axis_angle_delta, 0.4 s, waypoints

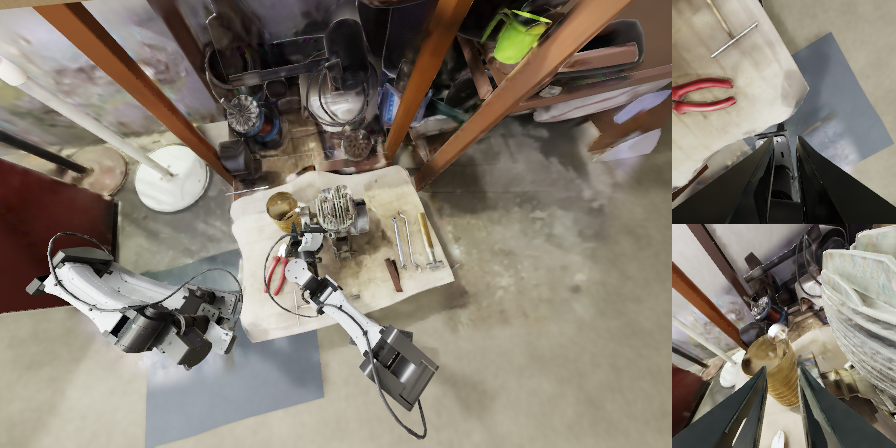R 288 21 183, 88 42 -23, 30 -86 -41, 34. L -38 175 138, -5 -27 -96, -98 17 0, 26. Camera 136 -127 877, 25 5 -97, 20 -98 0

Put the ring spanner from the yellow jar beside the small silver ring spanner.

right position: 0.1 0.2 0.7; rotation: 0.51 -0.86 -0.08 1.0; gripper: 3.4
left position: 0.0 0.0 0.0; gripper: 2.5
